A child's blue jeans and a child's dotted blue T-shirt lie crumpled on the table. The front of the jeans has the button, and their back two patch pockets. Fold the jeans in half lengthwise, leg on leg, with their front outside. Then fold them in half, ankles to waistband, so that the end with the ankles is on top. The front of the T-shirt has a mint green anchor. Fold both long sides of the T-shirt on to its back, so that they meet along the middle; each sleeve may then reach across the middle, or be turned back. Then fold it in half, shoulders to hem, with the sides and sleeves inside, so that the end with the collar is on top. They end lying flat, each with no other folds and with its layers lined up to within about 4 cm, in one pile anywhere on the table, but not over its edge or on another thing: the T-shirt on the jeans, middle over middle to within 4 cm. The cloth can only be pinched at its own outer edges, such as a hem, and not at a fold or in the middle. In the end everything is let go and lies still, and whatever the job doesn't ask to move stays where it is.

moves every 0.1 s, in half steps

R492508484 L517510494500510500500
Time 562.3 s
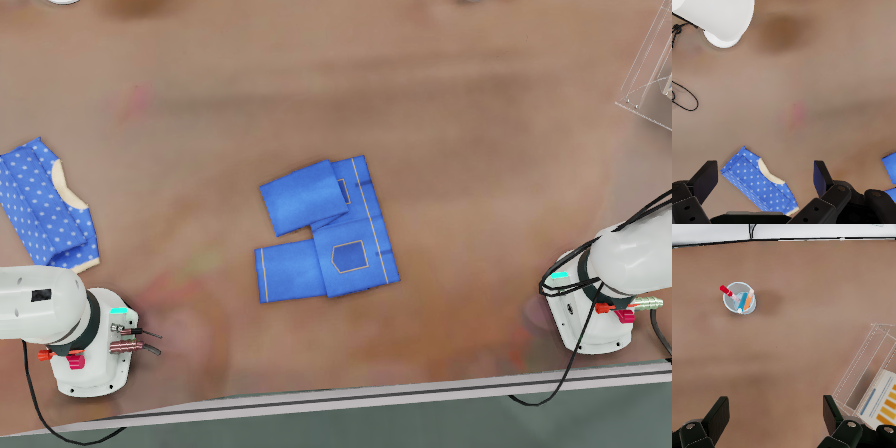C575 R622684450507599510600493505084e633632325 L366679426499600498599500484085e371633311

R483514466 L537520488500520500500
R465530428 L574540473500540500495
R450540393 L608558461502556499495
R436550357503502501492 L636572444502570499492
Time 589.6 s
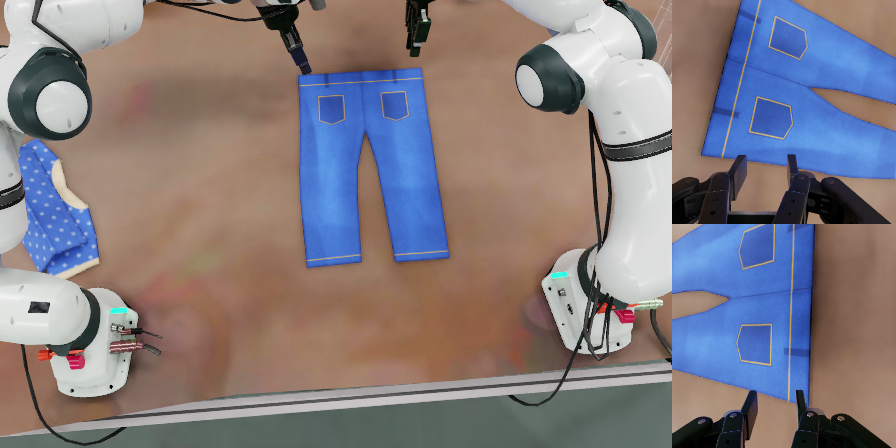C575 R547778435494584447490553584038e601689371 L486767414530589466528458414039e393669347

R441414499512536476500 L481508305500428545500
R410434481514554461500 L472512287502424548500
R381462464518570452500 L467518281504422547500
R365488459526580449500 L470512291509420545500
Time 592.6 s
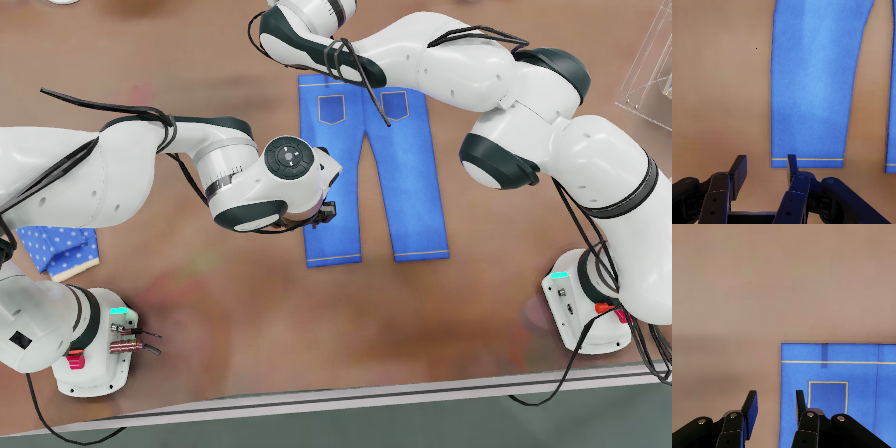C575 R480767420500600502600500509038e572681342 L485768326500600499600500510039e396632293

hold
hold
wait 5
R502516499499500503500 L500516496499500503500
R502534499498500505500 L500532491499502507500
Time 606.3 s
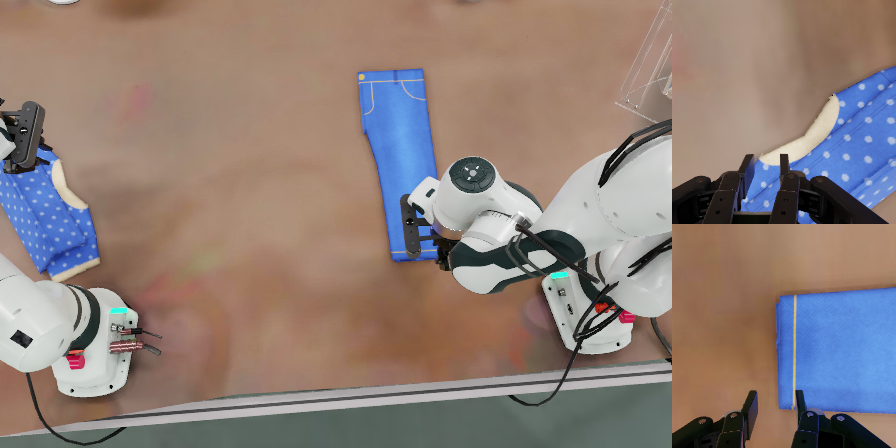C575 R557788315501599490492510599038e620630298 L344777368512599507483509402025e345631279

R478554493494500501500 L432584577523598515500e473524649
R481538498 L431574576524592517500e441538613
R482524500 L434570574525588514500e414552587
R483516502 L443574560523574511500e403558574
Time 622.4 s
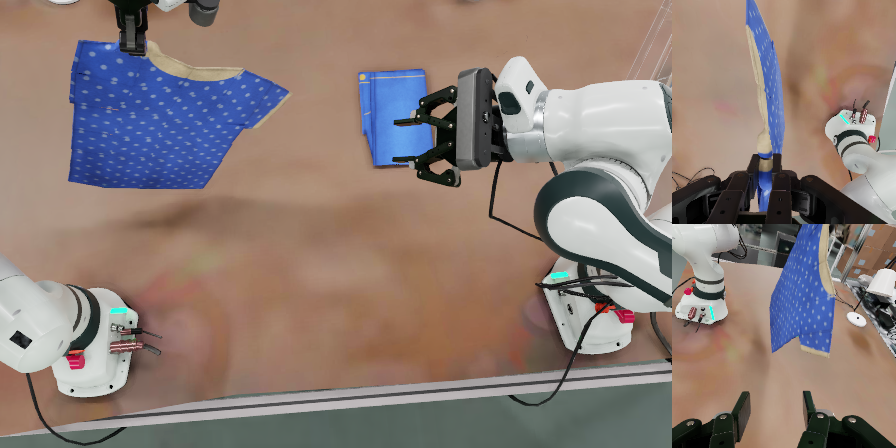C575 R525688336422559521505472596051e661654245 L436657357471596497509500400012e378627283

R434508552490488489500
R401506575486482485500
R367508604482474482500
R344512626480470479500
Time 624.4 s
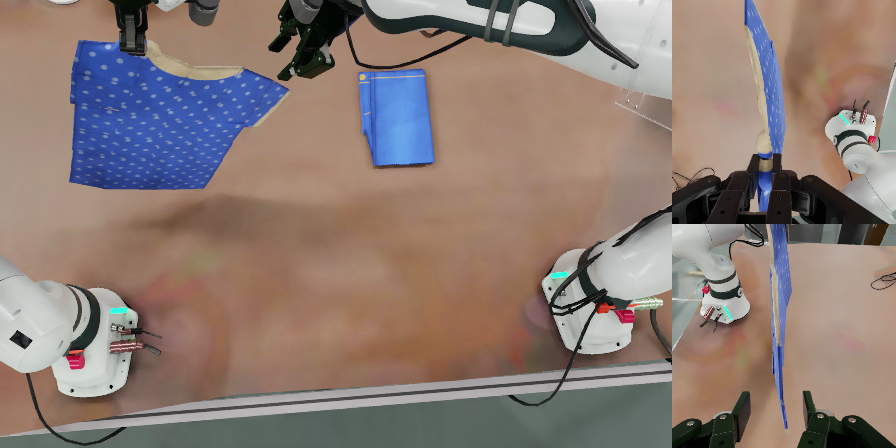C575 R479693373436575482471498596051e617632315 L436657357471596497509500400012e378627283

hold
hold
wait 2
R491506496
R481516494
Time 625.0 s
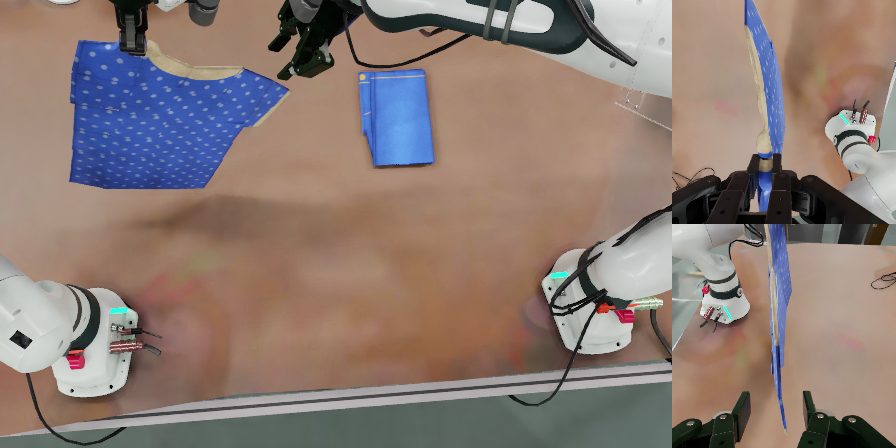C575 R479693373436575482471499596051e616632316 L436657357471596497509500400012e378627283

R470526490501502497500
R459532490
R448534491
R444536492
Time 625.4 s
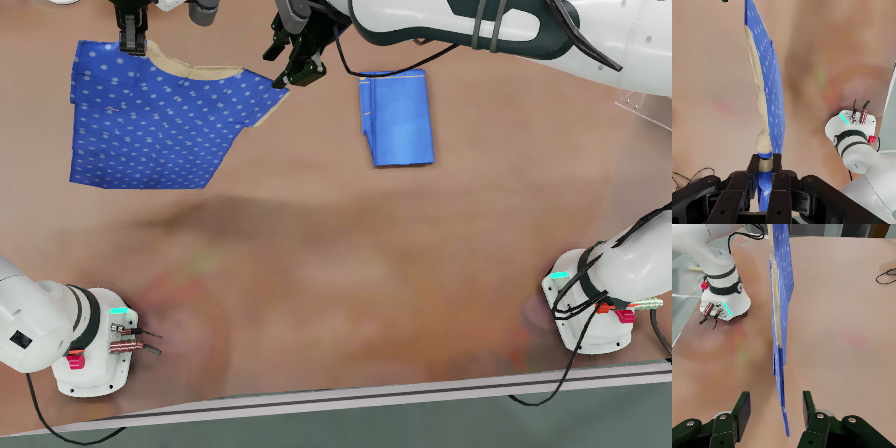C575 R476697371438576482471499596051e614633318 L436657357471596497509500400012e378627283

R446532496501504502500
R449530497
R462518499
R471508501
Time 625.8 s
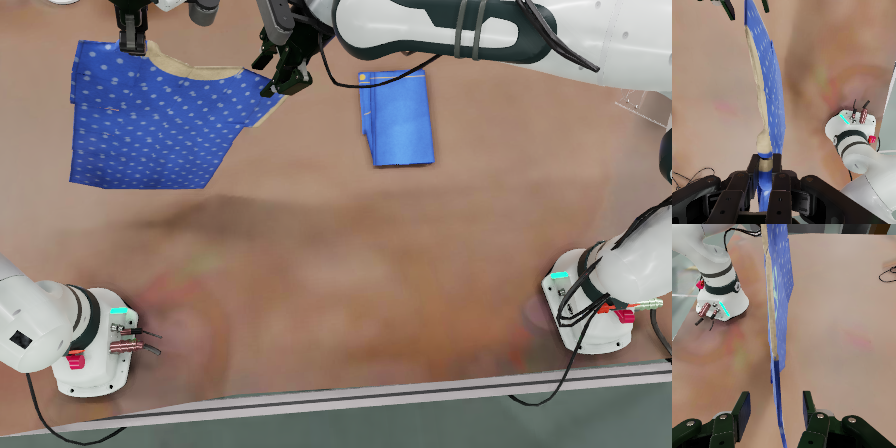C575 R471702370439577481471500596051e612635322 L436657357471596497509500400012e378627283

R480502501502504504460
R484498504504504503460
R485498501504504503460
R487500500503504501461
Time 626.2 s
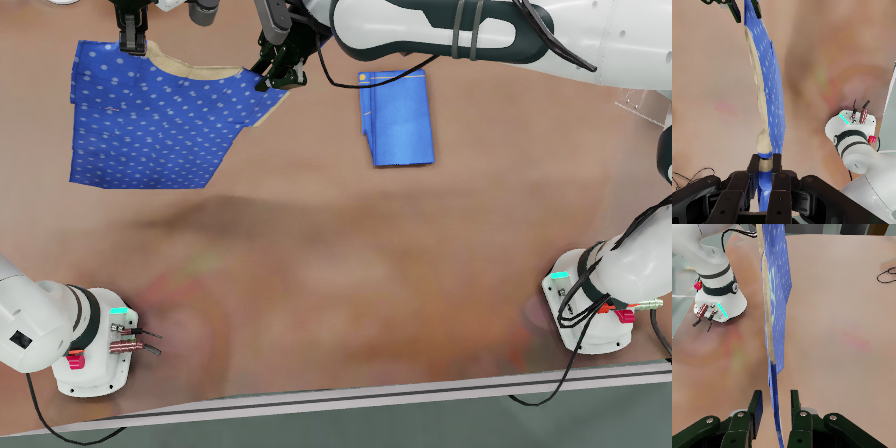C575 R470702371438577482472499596024e611635322 L436657357471596497509500400012e378627283

R488502499501504502471
R493502499501502502480
R496502502500500500487
R501502502500500500487
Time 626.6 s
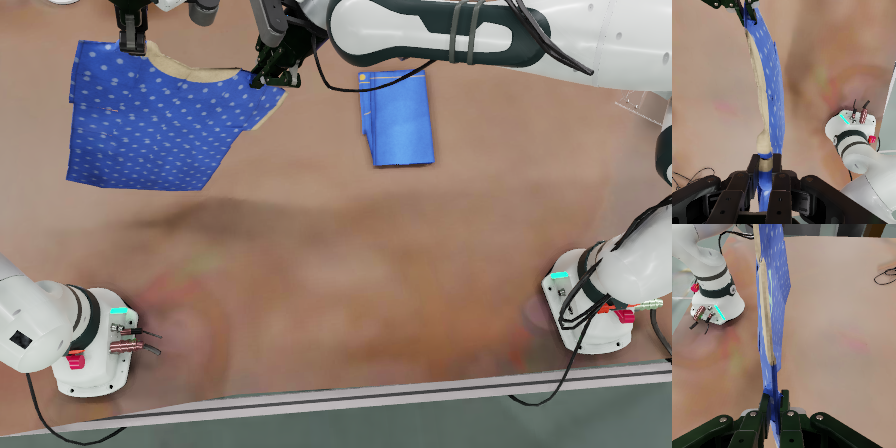C575 R469702370437576483473499596012e611635322 L436657357471596497509500400012e378627283

R501502502500500500487
hold
hold
hold
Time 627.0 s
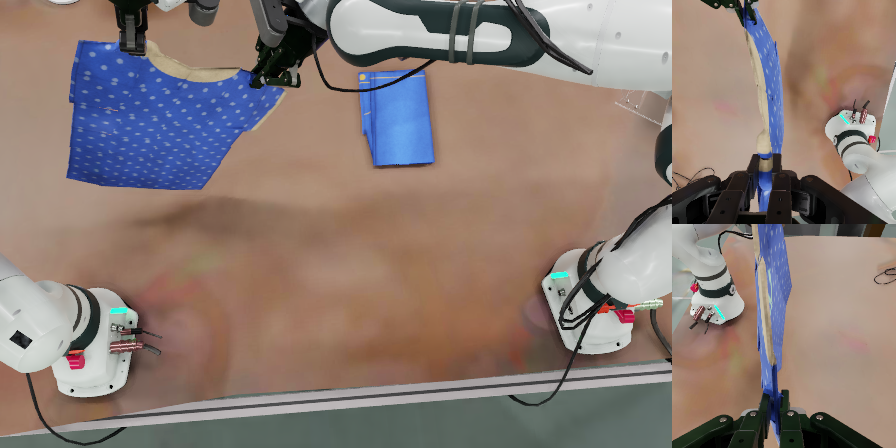C575 R469702370437576483473499596012e611635323 L436657357471596497509500400012e378627283

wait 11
R502498499
R504498498
R505498493 L501500493
R507498487499500498490 L501502488
R512496471500500496490 L501502475
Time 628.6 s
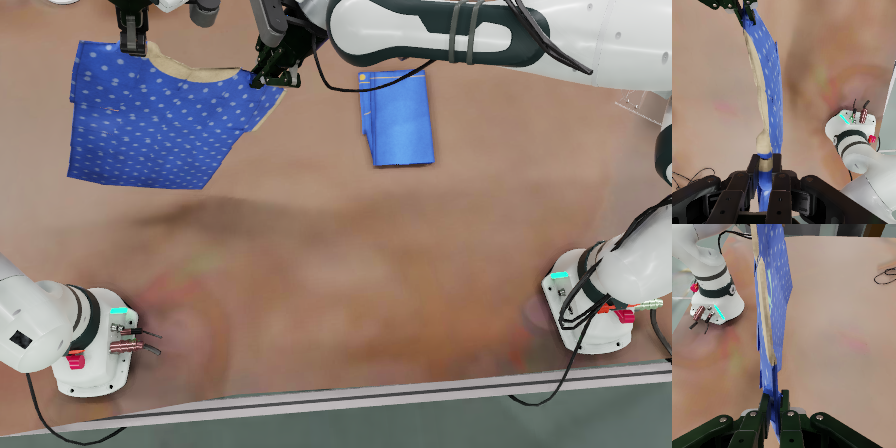C575 R469702370437576483473499596012e611635322 L437657357471596497509499400012e378627282

R518494457498500492490 L501504462498498496490
R528490432498502487490 L500506439499498494490
R541490414498502483490 L501506423498496492490
R556488390500504478490 L501510401498494492490
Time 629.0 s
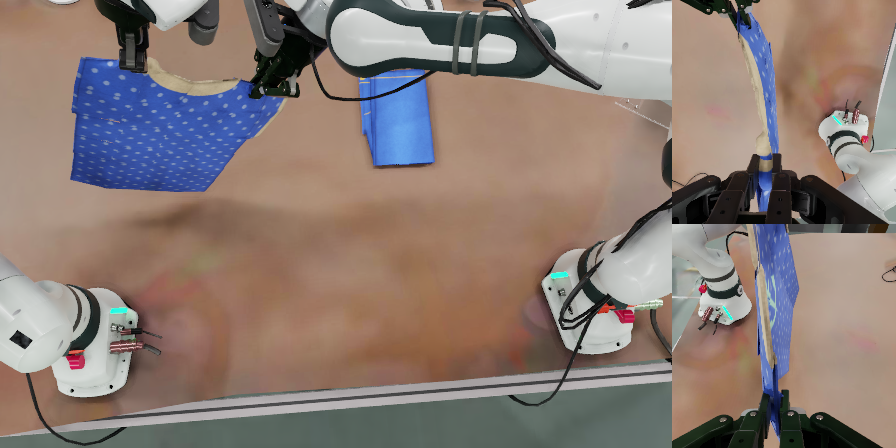C575 R469700363440578482473501596012e612634319 L438658350473596495507497400012e375627278

R567486376500504473490 L502514385500494491490
R578484354502506468490 L504520363499494489490
R586480344501506466490 L504526350498494487490
R593474329501508463490 L503526335497494486490
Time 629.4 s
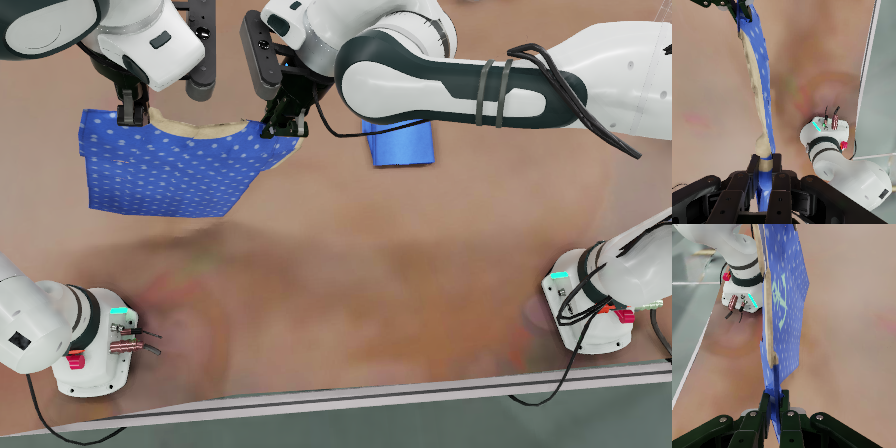C575 R476696342451585480473507596012e617631307 L440660330478597492507494400012e368628268

R598466322502510461490 L504526327497492486490
R599456315504510460490 L505524320496492484490
R598446313504510460490 L506520317496492484490
R592446314504510460490 L509524320496492484490
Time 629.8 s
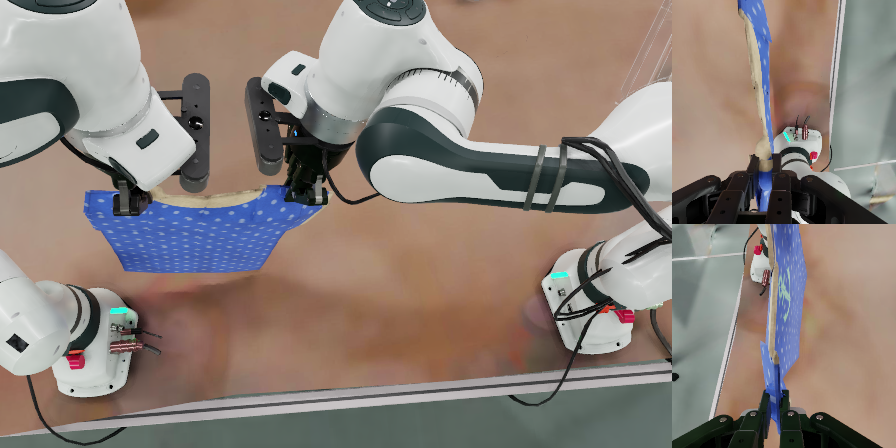C575 R488689313467592481477512597012e624629292 L442662304485598489507490401012e357632256

R583446319504510460490 L511528324496492484490
R572454329503510462490 L514536334495492485490
R561462339501510463490 L514540342495492485490
R553472356500508469490 L515544358494492488490e445544445
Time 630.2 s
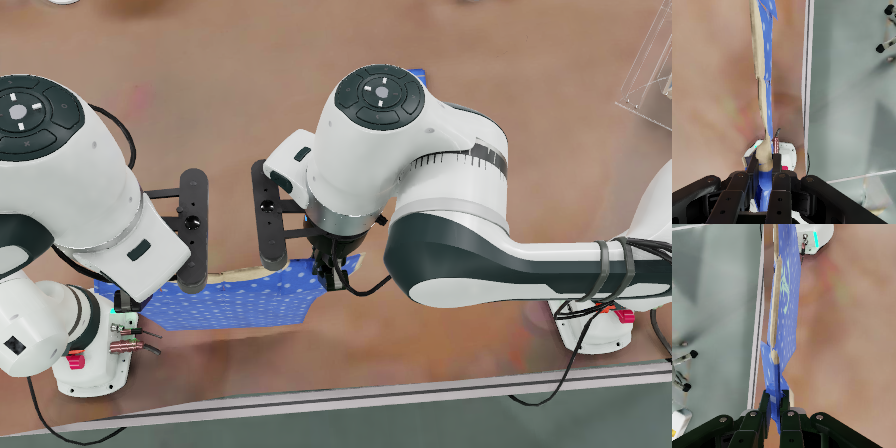C575 R498682285483597484484513598012e627630285 L445667278492599487507487401012e349637247

R545478369500508469490 L514542369494492488490e450542451
R535484388498506474490 L513538388495492489490
R528488400497504477490 L512534404495492489490
R521492422496502479490 L508526424495492491490
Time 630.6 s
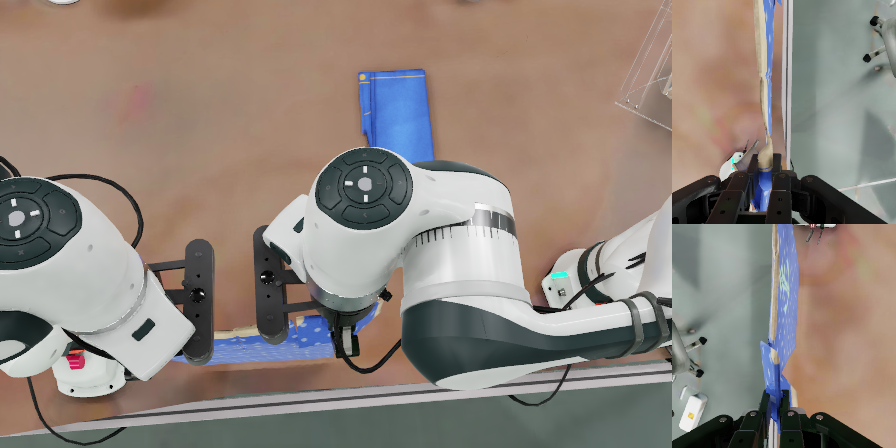C575 R503680267493599486488514598012e625630284 L448673262497599484507485401012e344642241

R519492436497502481490 L505520435496494493490
R515492454496502484490 L500512451495494496490
R511492465495502487490 L498504461496496497490
R511492477497500490490 L497500472496496497490
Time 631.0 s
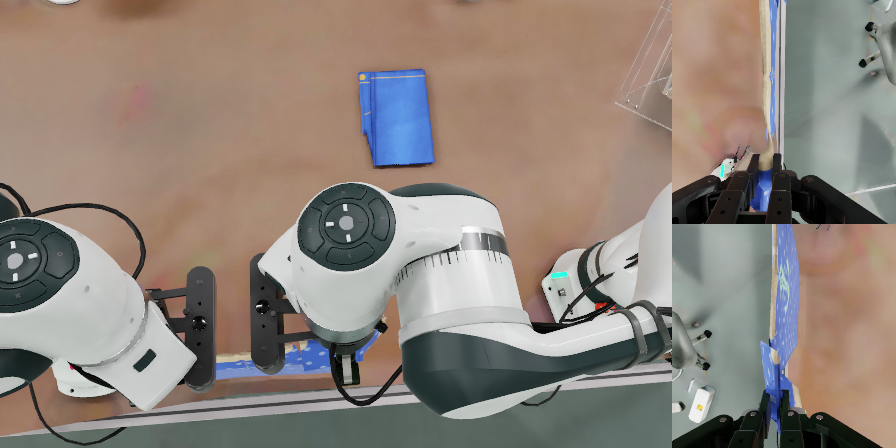C575 R504680261498599485490515598012e622630287 L449676256499599484507484402012e342645238

R511492486498500492490 L498496479
R511494490498500492490 L497494481
R510494493499500494490 L496494484
R510496493 L496492484
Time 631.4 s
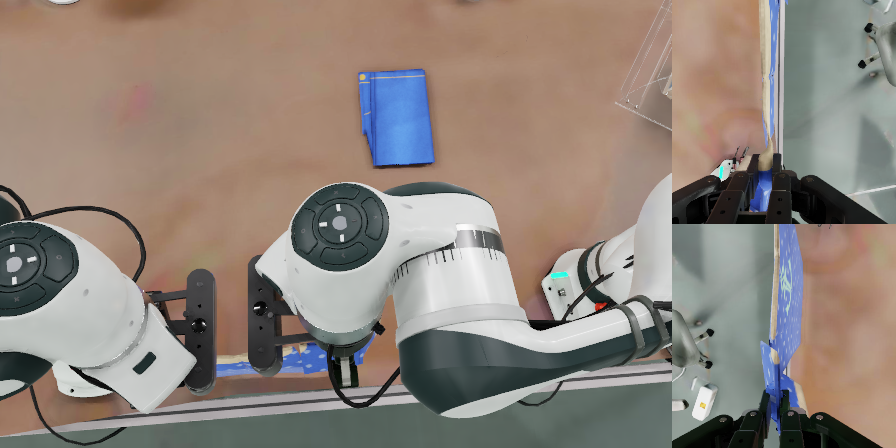C575 R504679260499599484490516598012e621630288 L449676256500599484508484402012e341645238

R510496493 L496492484
R508496494 L495492487
R506496495 L495494491
R504498498 L495494496
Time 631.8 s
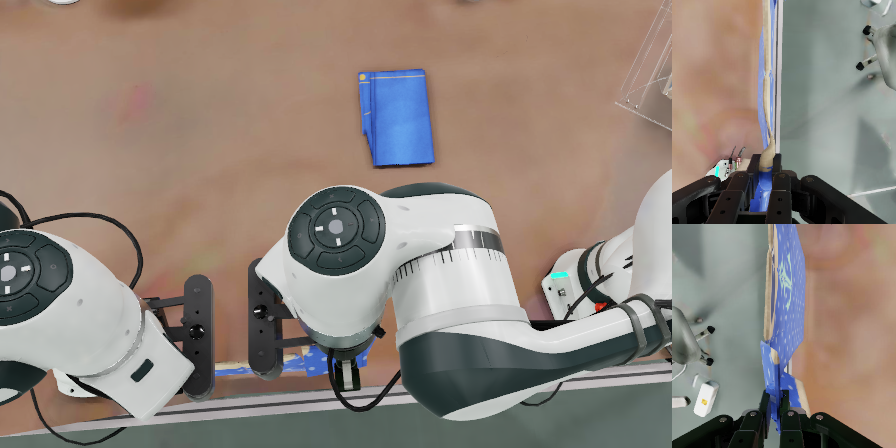C575 R505679259501599484490516598012e621630289 L449676254501599483509483402012e340645239

L496496500
L496498502
hold
hold
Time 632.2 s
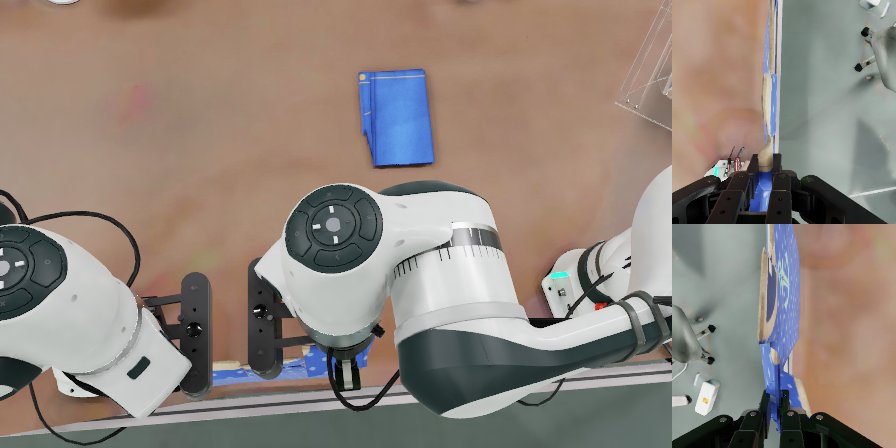C575 R505679259502599484490516598012e620630290 L449675254501598483509483402012e340645239

hold
hold
hold
hold
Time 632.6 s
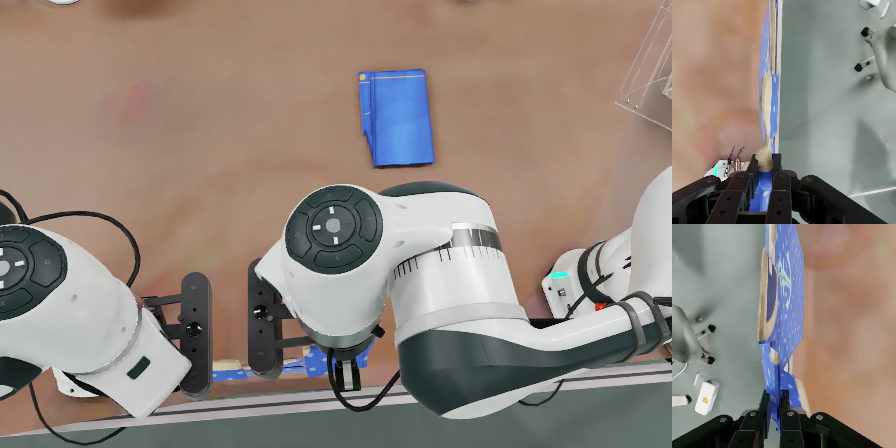C575 R505679259502599484490516598012e620630290 L449675254501598483509483402012e340645239

hold
hold
hold
hold
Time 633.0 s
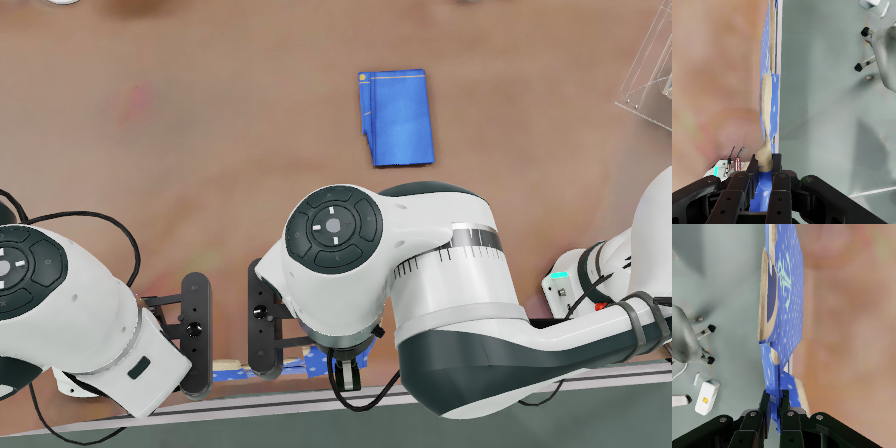C575 R505679259502599484490516598012e620630290 L449675254501598483509483402012e340645239

hold
hold
hold
hold
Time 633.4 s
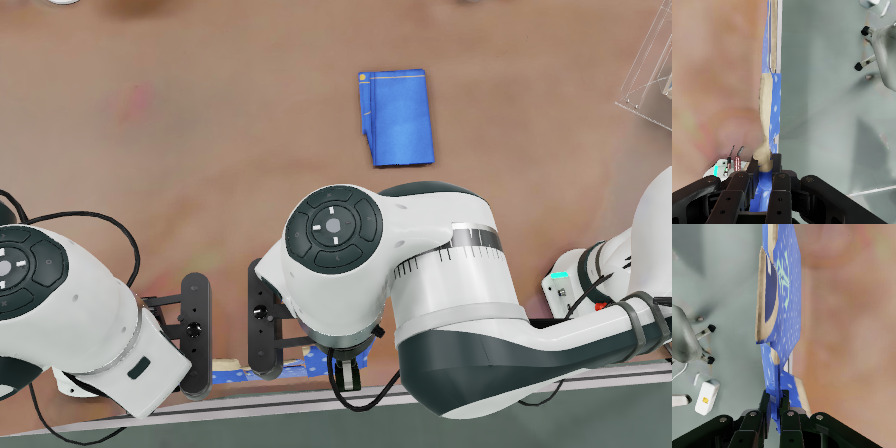C575 R505679259502599484490516598012e620630290 L449676254501598482509483402012e340645239

hold
hold
hold
hold
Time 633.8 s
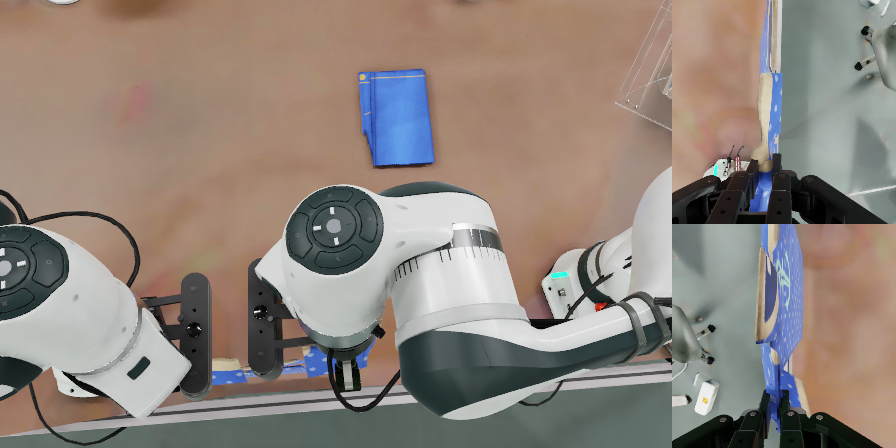C575 R505679259501599484490516598012e620630290 L449676254501598482509482402012e340645239

hold
hold
hold
hold
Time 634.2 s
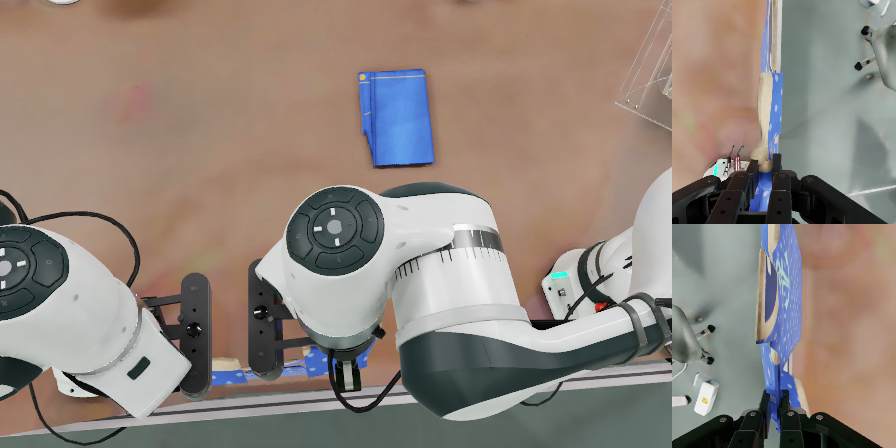C575 R505679259501599484490516598012e620630290 L449676254501598482509482402012e340645239

hold
hold
hold
hold
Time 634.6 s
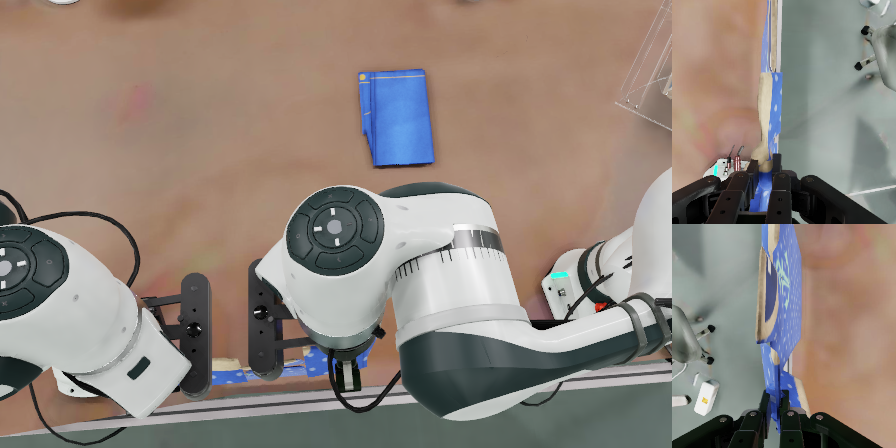C575 R505679259501599484490516598012e620630290 L449676254500598482509482402012e340645239

hold
hold
hold
hold
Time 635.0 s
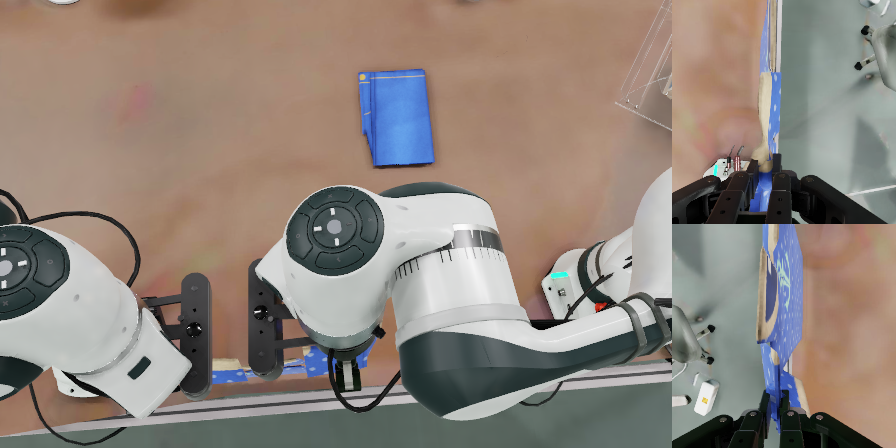C575 R505679259501599484490516598012e620630290 L449676254500598482509482402012e340645239

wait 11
R499500503 L501498502
R500500504 L500500504
R498502510 L499500512
R497502517 L498500519
R498504526 L498502530
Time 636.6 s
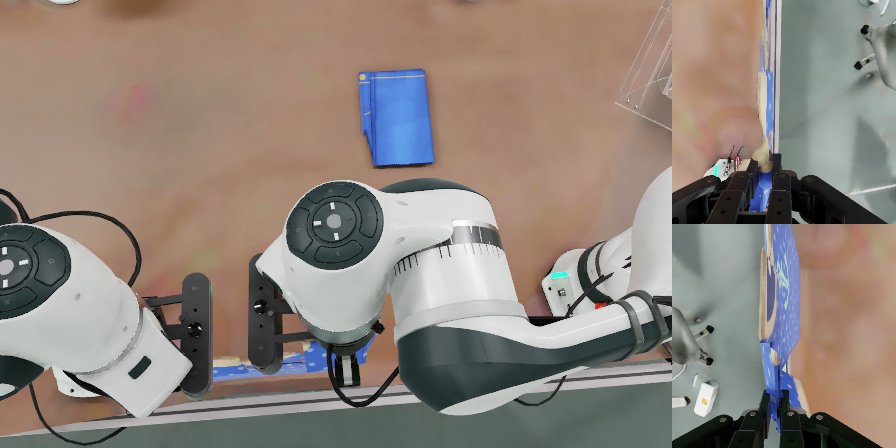C575 R505679261501599484492516598012e621630289 L449676254500598482509482402012e340645239

R497504533 L497504542
R497508542 L494510555
R497514547 L492516563
R496518554 L490524573
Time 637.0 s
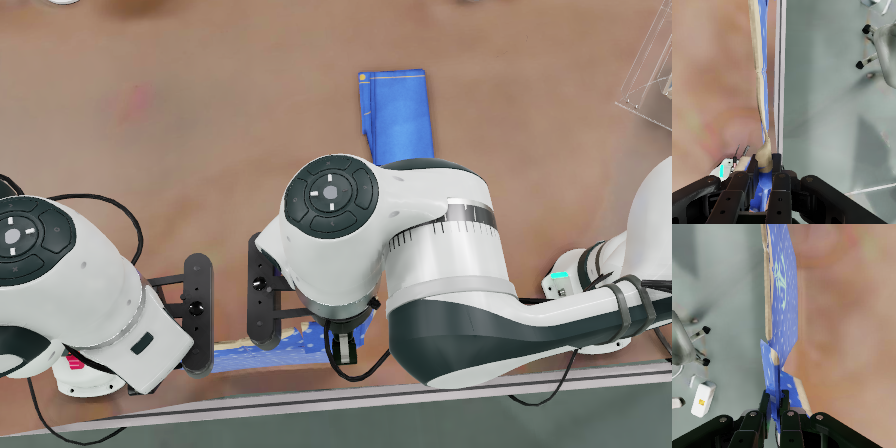C575 R505680268502599485492515599012e621630290 L448676260500598482509482402012e341644240

R494522559 L491528579
R492526567 L493534587
R493530573 L493538591
R492532576 L493540596
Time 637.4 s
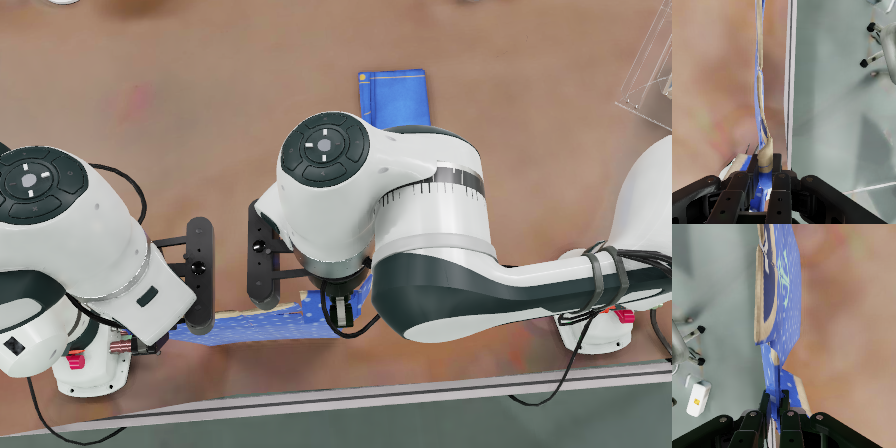C575 R504684279502599485492515598012e621630291 L447679271499598481509481402012e343643241

R491534579 L492542598
R490534577 L492542598
R488534578 L490542599505498497490
R489536580501494502490 L490542599505498497490
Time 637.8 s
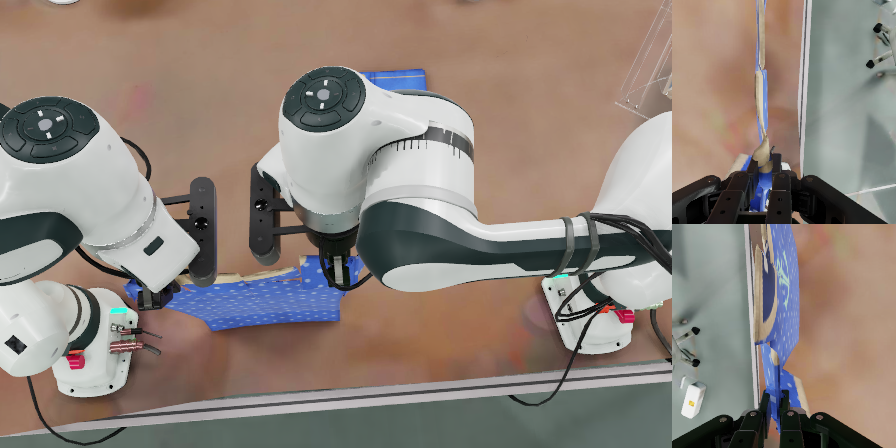C575 R503688291501599484493516599012e620630293 L446684284499598481509481402012e344641242

R487536581503494501490 L490542599506498499490
R485538582503494501490 L489542598506500499490
R485538580 L489542598506500499490
R485540580 L489542598506500499490
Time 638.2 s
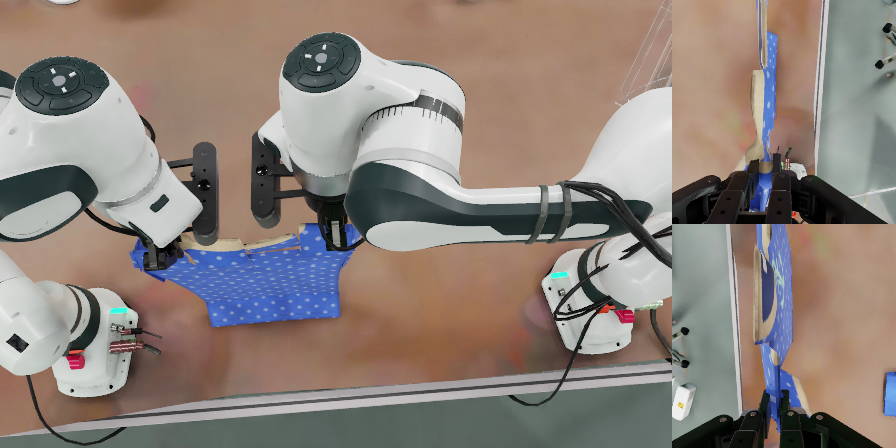C575 R502692304501599486493514599012e619630296 L445688297499598482509482402012e347639245

R484540582 L490542599506500499490
R484540582 L488542600506500499490
R483538581501494502490 L487542598506500499490
R481538582 L487542598506500499490
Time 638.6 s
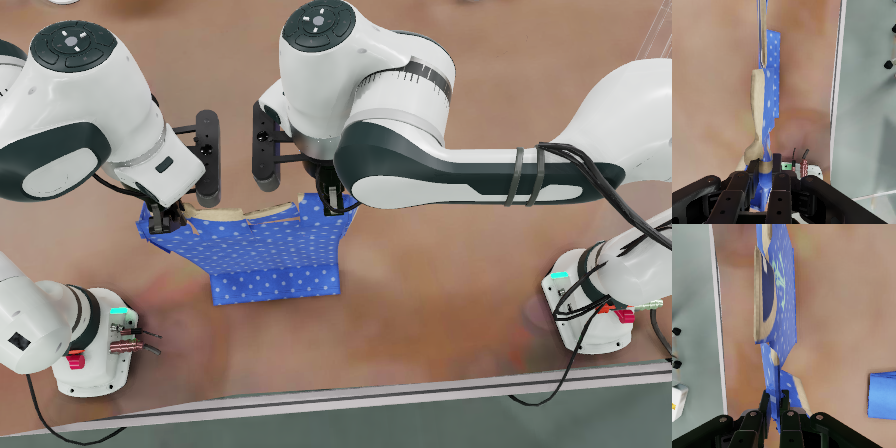C575 R501697317501599487493513599012e617630302 L444693310499599483509483402012e351636248

R480538580 L487542598506500499490
R480538580 L487542598506500499490
R481538582 L487542598506500499490
R479542582501494502490 L487548598508500498490
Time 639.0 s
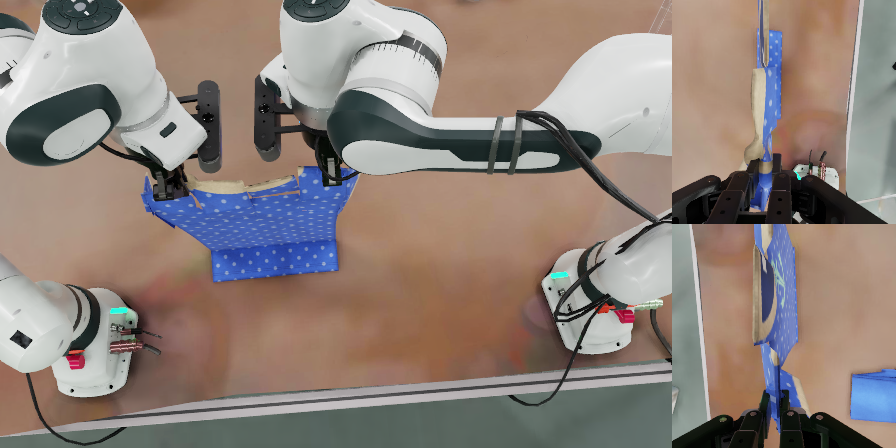C575 R501702330501599488493512599012e615631307 L443698323500599484510484402012e355633252

R477544582 L487552598509500500490
R475556582501494502490 L485564598509500500490
R474564581501494502490 L485574598509500500490
R474574581501494502490 L485582598509502500490
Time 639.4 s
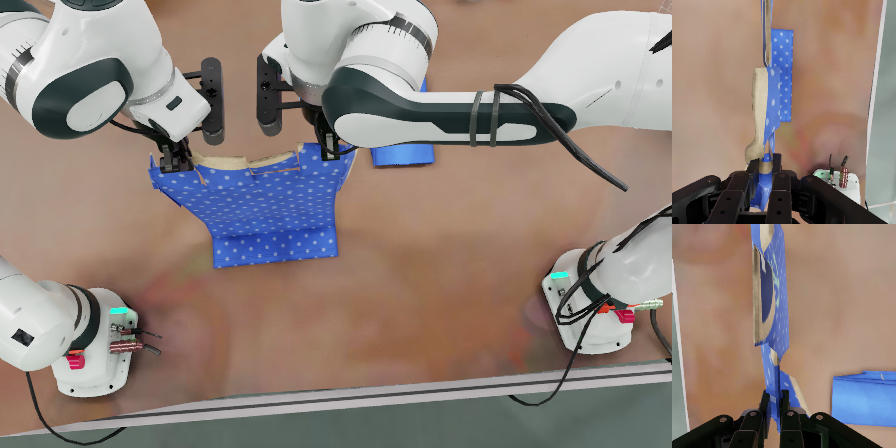C575 R500710343501600491493510599012e612633314 L442705336500599486510486402012e360631258

R472578582501494502490 L484586596510502502490
R474582581494494501490 L484586596501502502490
R474584581487494500490 L485584593494500501490
R473584579480494501490 L486586595488500499490
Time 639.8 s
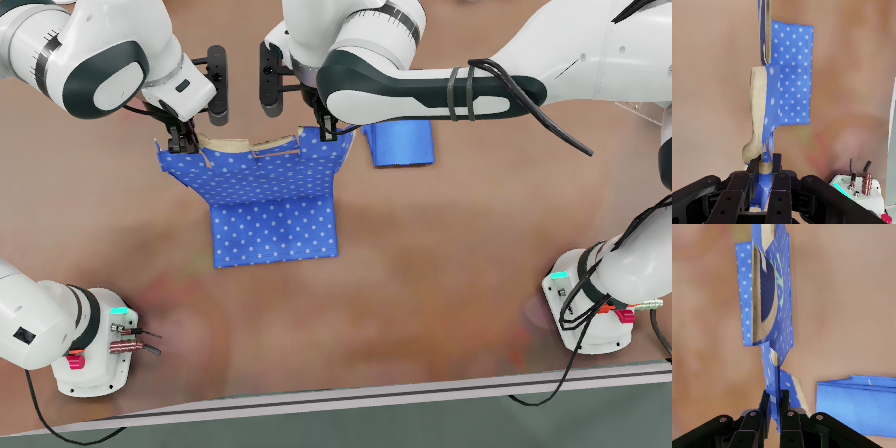C575 R499720356502599489493511599012e609636323 L441717348501599484510484402012e365628267

R472586582476494501490 L485588598484500499490
R470588583475496499490 L489588598481502498490
R470592583475496499490 L491588597479500499490
R473592579472494498490 L496588594479500497490
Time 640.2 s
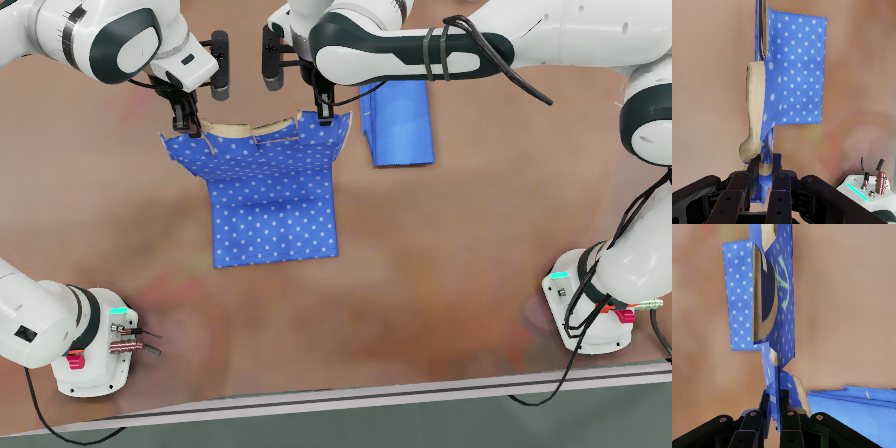C575 R498732368501598479493521597012e604644335 L438729361500597475509475404012e374627282

R476592575471494497490 L498588593478500496490
R476592575471494497490 L500588592478500496490
R476592577471494497490 L500588592478500496490
R474592576473494496490 L499588590476498497490
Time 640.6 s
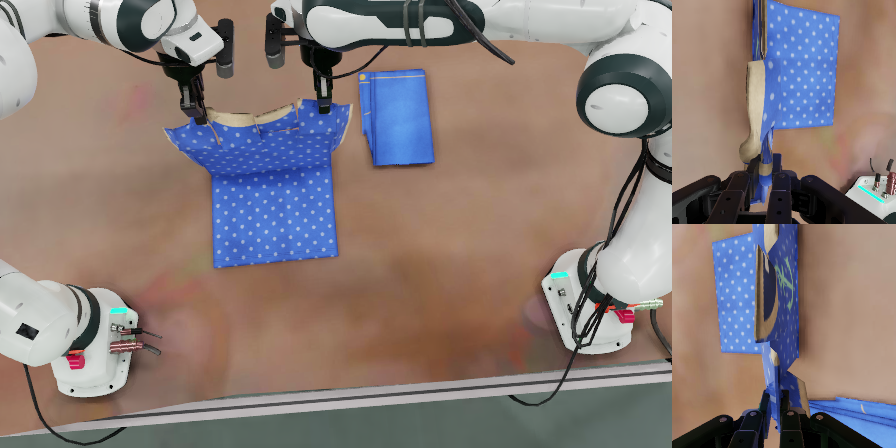C575 R497744380501594466493534594012e598656348 L437742373502593464509464407012e383630300

R474592576473494496490 L496586589476498497490
R472594573474494498490 L495586583474500498490
R473598570476496501490 L496588581472500498490
R474604567480498510490 L496592576470500498490
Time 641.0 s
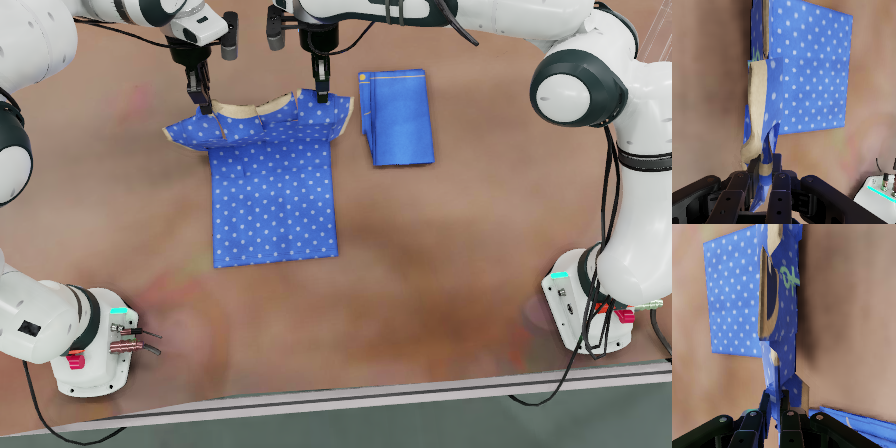C575 R495755392501590456492544589012e592672357 L436755384503588453508453412012e391639318

R475608565484500517490 L497596573470500498490
R477608561489502522490 L499600572470500498490
R476604559489504526490 L499600572471500497490
R477602557492504529490 L499600572471500497490
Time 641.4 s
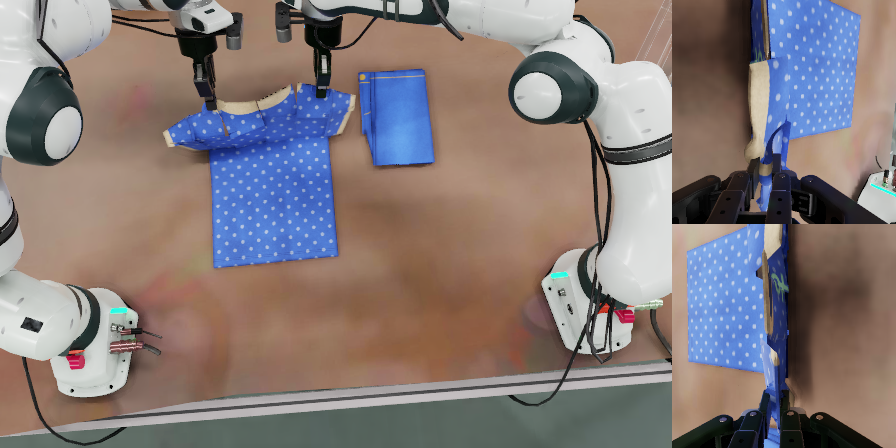C575 R494769402492588452489547588012e590685363 L435769393504580441508441420012e395655335

R477602557493506530490 L499598572471500497490
R480588548494506528490 L500586565474500498490
R482574540495504525490 L499576559479502497490
R485550523496502518490 L499552543486502498490
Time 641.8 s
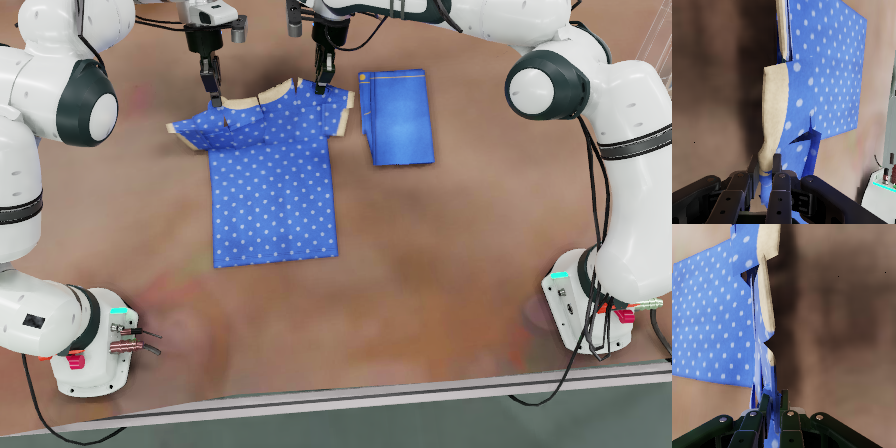C575 R493779410480585452486547587012e592692366 L435781401506573431507431428012e397673348

R488532511497502511490 L498530528491502500490
R487520502497500508490 L499510516
R487516497496500506490 L497498508
R488516495 L497494504
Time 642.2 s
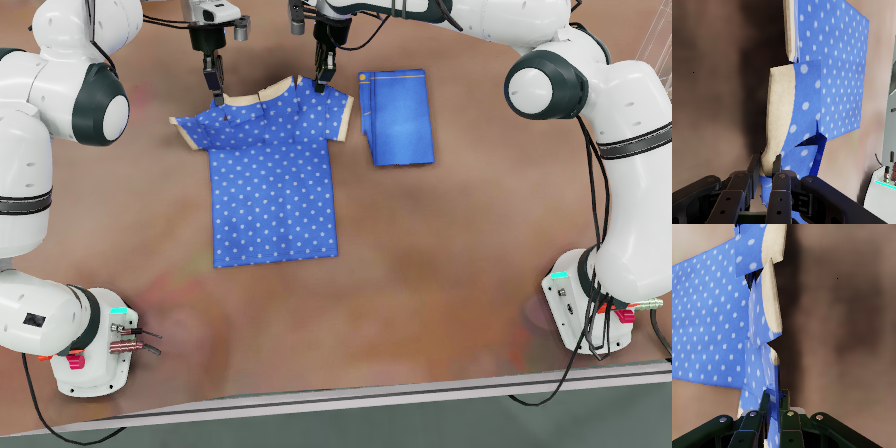C575 R492780411478585452486546588012e592694367 L435784404506570429507429430012e397681352

R489518492 L496496502
R489518492 L496498502
R490514494
R491508496
